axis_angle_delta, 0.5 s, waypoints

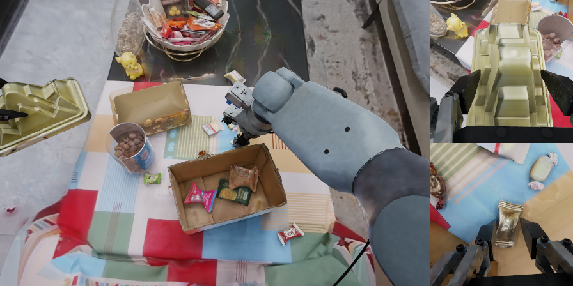R 588 -108 19, 7 14 -99, 83 -56 -2, 32. L 557 379 253, 35 -57 -75, -85 -53 0, 75. Camera 289 -48 706, 40 2 -92, 6 -100 0

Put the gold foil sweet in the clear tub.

right position: 5.8 8.2 10.4; rotation: 0.28 -0.45 0.85 28.0; gripper: 0.0
left rotation: -0.26 -0.49 0.83 0.1; gripper: 3.4
